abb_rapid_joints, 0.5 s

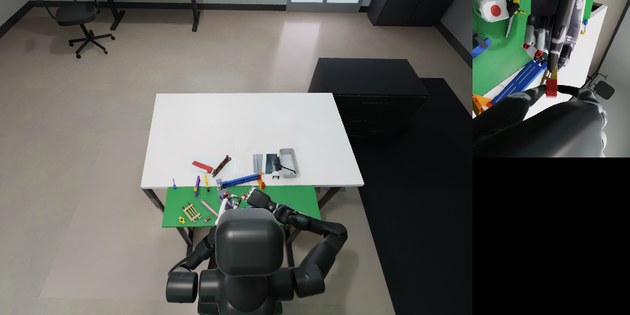R joints -43 -44 55 -33 -61 11 4, 389 -26 198, 57 54 -61, 9 70 71, 13, tips 3 95 165, 2 130 184, -10 96 122, -27 101 119, -48 106 117. L joints -13 15 -42 -21 -39 2 34, 383 -10 184, 24 -84 48, 97 21 -13, 2, tips -4 111 160, -3 137 169, 7 110 114, 24 113 115, 42 111 114. Camera -88 40 1249, 56 -3 -83, -4 -100 1
T_ROB_R: MoveAbsJ [-42.6,-43.6,54.9,-32.6,-61.3,11.3,4.1], vmax, fine, tool0;
T_ROB_R: g_MoveTo 13.2;
T_ROB_R: Set_thumb [2.5,94.8,164.9];
T_ROB_R: Set_index [1.5,129.7,183.6];
T_ROB_R: Set_middle [-10.4,95.9,121.6];
T_ROB_R: Set_ring [-27.3,101.2,119.3];
T_ROB_R: Set_little [-47.8,105.9,117.5];
T_ROB_L: MoveAbsJ [-13.5,15.1,-42.1,-21.5,-38.9,2.0,33.9], vmax, fine, tool0;
T_ROB_L: g_MoveTo 1.8;
T_ROB_L: Set_thumb [-4.0,110.7,160.5];
T_ROB_L: Set_index [-2.8,137.5,168.5];
T_ROB_L: Set_middle [6.6,109.7,114.2];
T_ROB_L: Set_ring [24.3,112.5,115.4];
T_ROB_L: Set_little [42.3,110.6,113.6];

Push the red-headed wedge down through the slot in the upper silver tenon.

T_ROB_R: MoveAbsJ [-42.6,-43.8,54.8,-32.6,-61.3,11.3,4.1], vmax, fine, tool0;
T_ROB_R: g_MoveTo 27.3;
T_ROB_R: Set_thumb [2.5,92.1,166.1];
T_ROB_R: Set_index [1.6,132.9,184.5];
T_ROB_L: MoveAbsJ [-13.5,14.5,-42.2,-21.1,-38.6,1.7,33.9], vmax, fine, tool0;
T_ROB_L: g_MoveTo 0.0;
T_ROB_L: Set_thumb [-4.0,110.3,160.6];
T_ROB_L: Set_index [-2.8,137.8,168.6];
